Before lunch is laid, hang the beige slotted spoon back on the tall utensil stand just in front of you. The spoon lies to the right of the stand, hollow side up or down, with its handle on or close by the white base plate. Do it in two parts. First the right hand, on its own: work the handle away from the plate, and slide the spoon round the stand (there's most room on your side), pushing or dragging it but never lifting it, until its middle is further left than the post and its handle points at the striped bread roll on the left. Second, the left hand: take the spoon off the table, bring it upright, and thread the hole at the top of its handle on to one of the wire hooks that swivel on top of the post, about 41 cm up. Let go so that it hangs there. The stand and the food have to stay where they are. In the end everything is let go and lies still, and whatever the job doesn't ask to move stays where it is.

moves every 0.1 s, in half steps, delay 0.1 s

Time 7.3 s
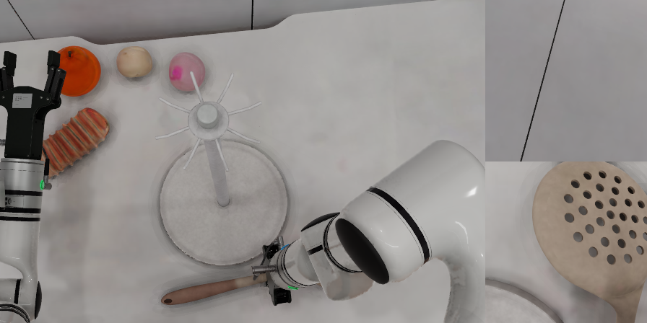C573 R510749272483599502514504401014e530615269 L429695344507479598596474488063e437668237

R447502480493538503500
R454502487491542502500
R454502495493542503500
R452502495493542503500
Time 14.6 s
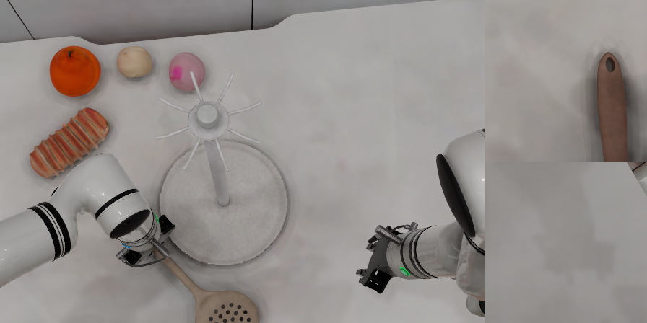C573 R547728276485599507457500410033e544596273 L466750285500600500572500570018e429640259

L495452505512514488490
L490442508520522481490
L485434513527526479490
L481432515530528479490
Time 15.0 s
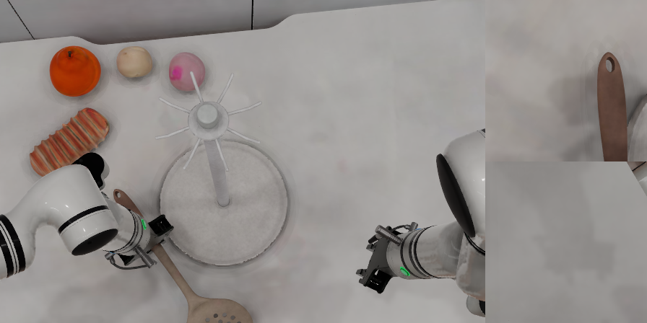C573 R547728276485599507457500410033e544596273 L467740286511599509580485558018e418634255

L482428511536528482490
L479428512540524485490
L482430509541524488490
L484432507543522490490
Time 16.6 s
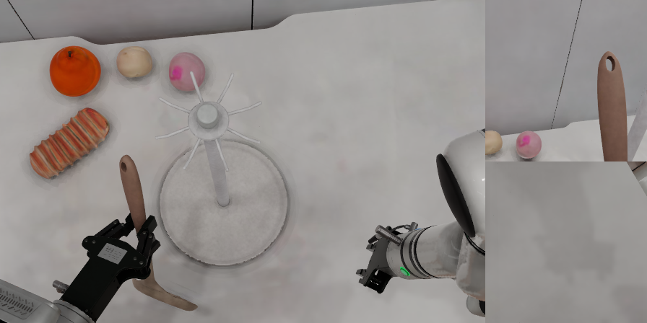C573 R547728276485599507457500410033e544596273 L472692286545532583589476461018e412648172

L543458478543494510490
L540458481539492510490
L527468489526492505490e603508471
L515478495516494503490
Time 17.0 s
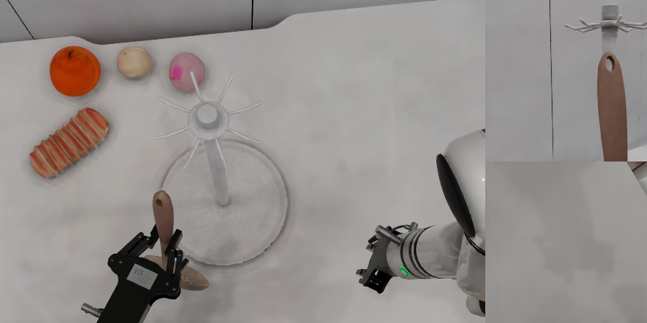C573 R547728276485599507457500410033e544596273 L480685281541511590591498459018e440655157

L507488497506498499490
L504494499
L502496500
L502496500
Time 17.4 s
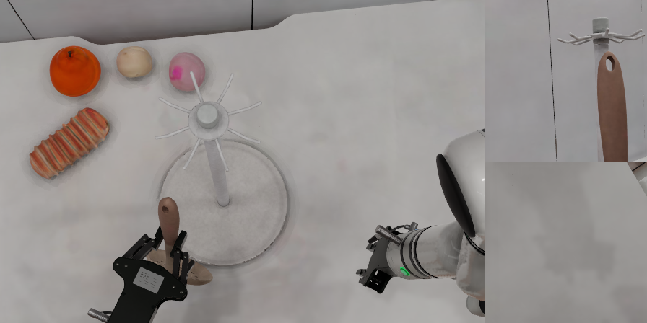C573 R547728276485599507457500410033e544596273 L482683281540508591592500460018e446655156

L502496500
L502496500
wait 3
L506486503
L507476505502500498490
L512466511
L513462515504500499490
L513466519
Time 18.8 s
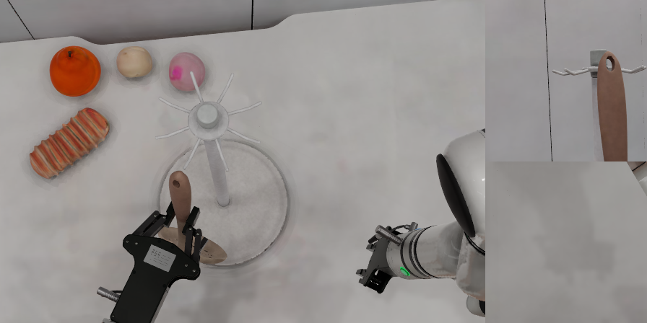C573 R547728276485599507457500410033e544596273 L486673286540504591592500460018e443658159

L508504520
L508504520504500499490e509520518
L508504520507500497490
L508504522509500496490
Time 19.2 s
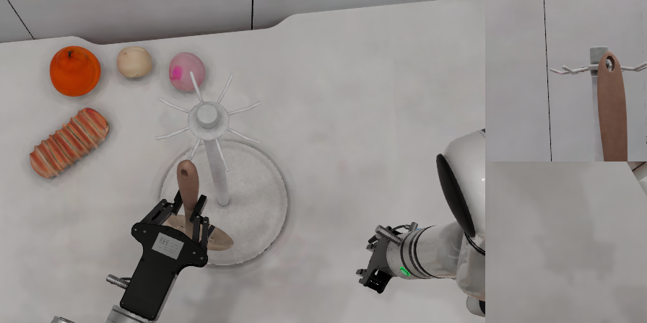C573 R547728276485599507457500410033e544596273 L488674290540501592592500460018e445662163

L510502524509500494490
L508502520509500496490
L507502516509500496490
L504500509
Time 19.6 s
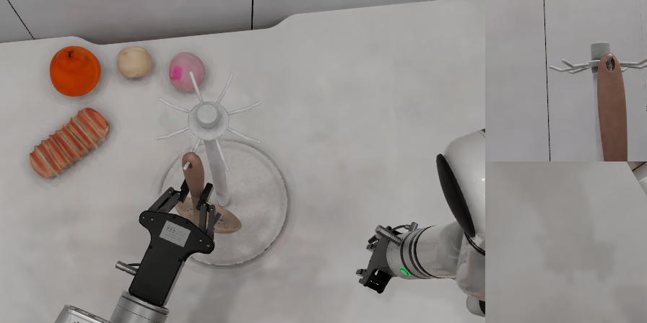C573 R547728276485599507457500410033e544596273 L490675293540494591591500460018e450665167

L501498504e491502504
Le485500501
hold
hold
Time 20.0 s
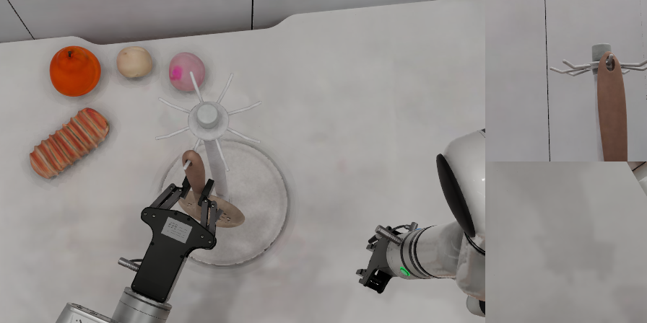C573 R547728276485599507457500410033e544596273 L490675294540492591592499460018e450667168

hold
hold
hold
L500502500498498500523
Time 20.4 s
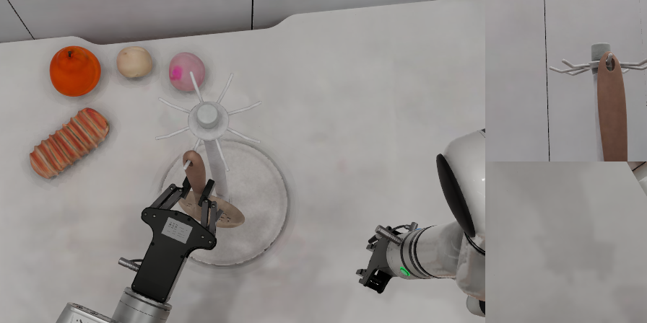C573 R547728276485599507457500410033e544596273 L490675294540492591592499460018e450666168

L500502500498498500523
L498500500500500500520
L498502500500500502505
hold
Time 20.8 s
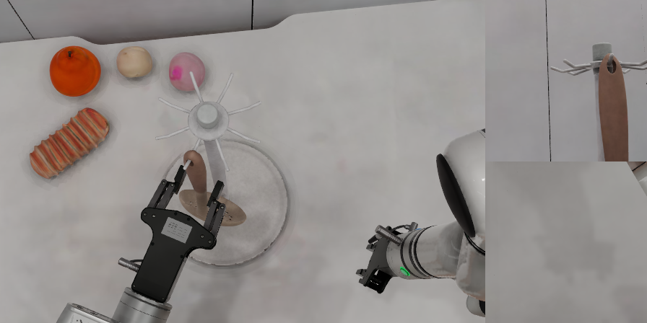C573 R547728276485599507457500410033e544596273 L490675294540493592592499460040e450666168

hold
hold
L496500491
L489500482
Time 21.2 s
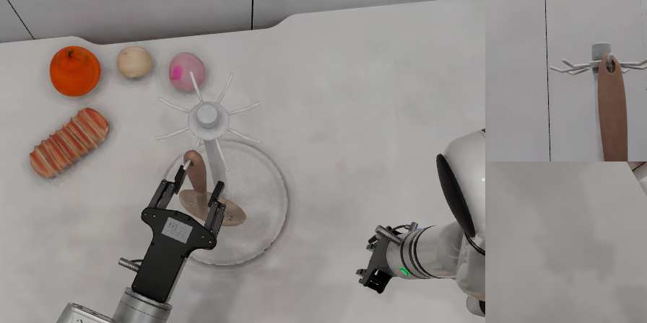C573 R547728276485599507457500410033e544596273 L490675294540493592592499460040e450666167

L479498459
L471498441
L466502432
L466502432e482448454
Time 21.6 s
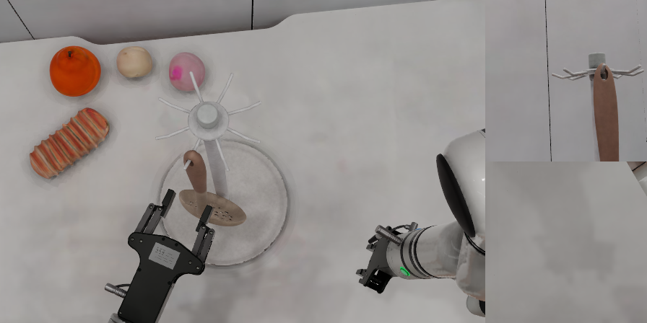C573 R547728276485599507457500410033e544596273 L486674285540492591592500460040e449660161

L475500450e482462468
L484500466
L493500484
L497500495
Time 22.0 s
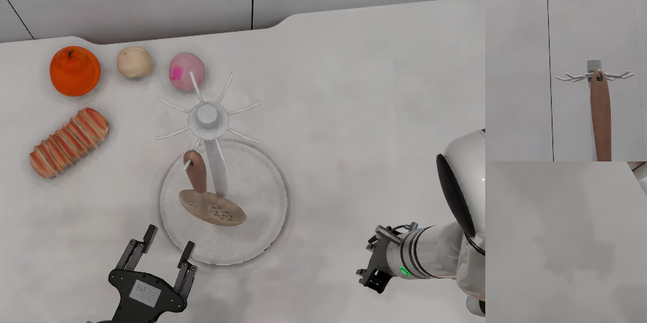C573 R547728276485599507457500410033e544596273 L482674277540493591592500460040e447654155

hold
hold
hold
hold
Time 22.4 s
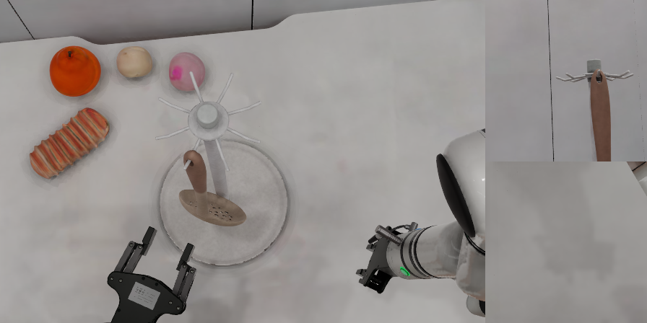C573 R547728276485599507457500410033e544596273 L482674276540493591592500460040e447653155

hold
hold
hold
hold
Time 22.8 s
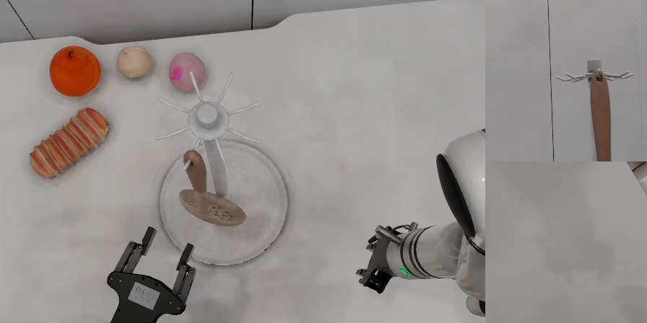C573 R547728276485599507457500410033e544596273 L482674276540493591592500460040e447653155

hold
hold
hold
hold
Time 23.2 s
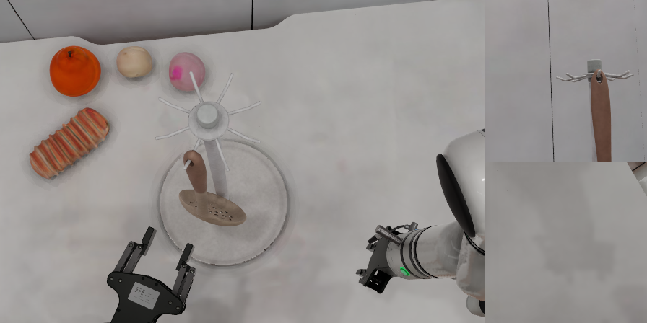C573 R547728276485599507457500410033e544596273 L481674276540493591592500460040e447653155

done
